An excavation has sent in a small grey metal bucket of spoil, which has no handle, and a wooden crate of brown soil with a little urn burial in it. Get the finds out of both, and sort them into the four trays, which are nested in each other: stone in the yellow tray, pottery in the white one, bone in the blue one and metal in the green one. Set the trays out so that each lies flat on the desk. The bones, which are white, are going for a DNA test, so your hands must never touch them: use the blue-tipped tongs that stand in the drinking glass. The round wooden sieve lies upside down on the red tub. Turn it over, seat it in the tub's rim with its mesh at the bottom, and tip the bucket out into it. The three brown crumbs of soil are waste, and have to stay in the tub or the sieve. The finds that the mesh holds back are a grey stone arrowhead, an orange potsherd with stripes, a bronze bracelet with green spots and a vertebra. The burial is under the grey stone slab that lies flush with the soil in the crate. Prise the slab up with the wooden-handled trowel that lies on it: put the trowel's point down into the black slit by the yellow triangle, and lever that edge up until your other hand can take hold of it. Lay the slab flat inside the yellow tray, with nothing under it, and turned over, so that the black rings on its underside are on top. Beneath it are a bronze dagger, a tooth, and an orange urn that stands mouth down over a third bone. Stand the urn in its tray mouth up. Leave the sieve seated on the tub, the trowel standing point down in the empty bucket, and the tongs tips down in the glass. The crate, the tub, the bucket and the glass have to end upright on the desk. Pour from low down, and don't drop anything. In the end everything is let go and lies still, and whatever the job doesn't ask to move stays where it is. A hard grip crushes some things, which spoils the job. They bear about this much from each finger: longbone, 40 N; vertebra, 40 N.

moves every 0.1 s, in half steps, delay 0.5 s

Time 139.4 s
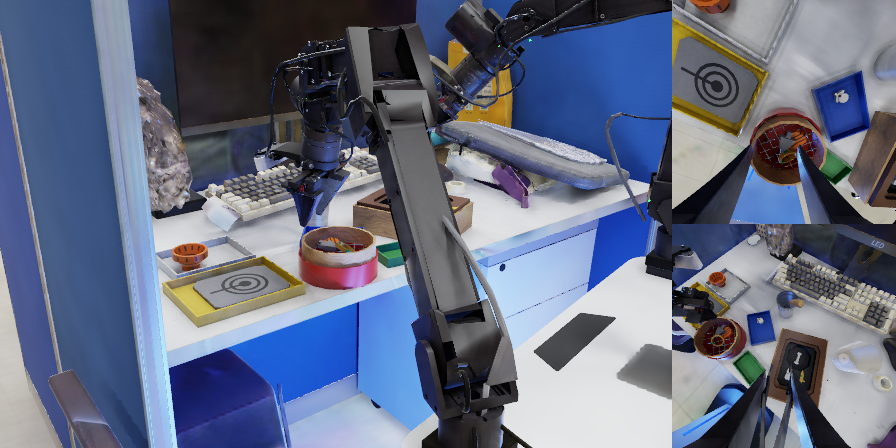C520 R535562525438575522531498595030 L491588489487599510545497589051

R512502505496512497500 L513518494491498495500
R512504507496512497500 L513522494491498495500
R512504507498512496500 L513522491491498495500
R513502509498514496500 L513520494491500495500
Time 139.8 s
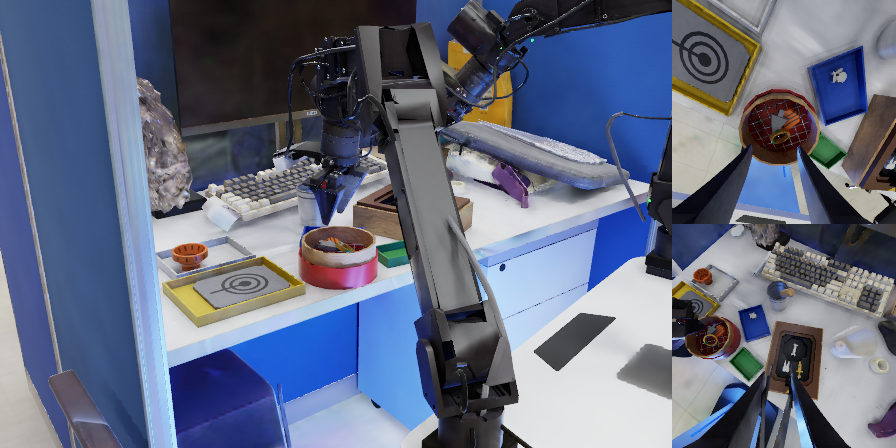C520 R538563526442578525539499592030 L498587488491599507543497590051

R513504509498514496500 L513522494491500495500
R507500505499510498500 L510518493493500495500
R503496505 L508510494496498496500
R500496504 L505508493
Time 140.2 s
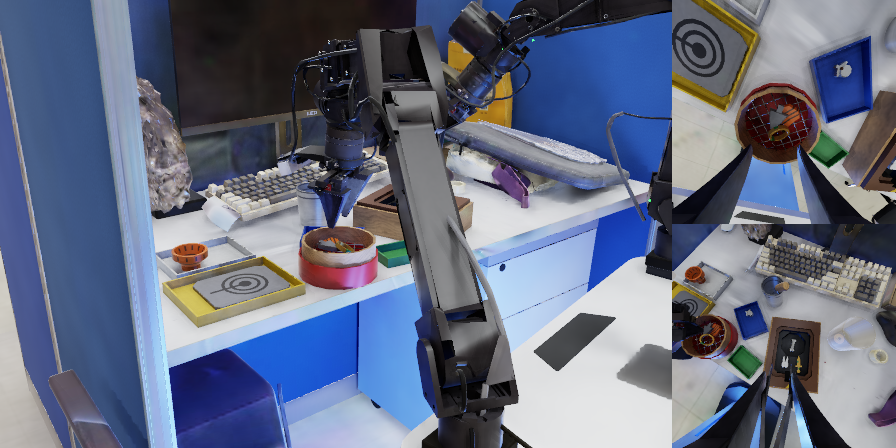C520 R540564527445579527544500590030 L500589488493600505542499591051

R499496503 L504508494
R499496503 L504508494
R498496505 L504508494
R497496504 L502506495
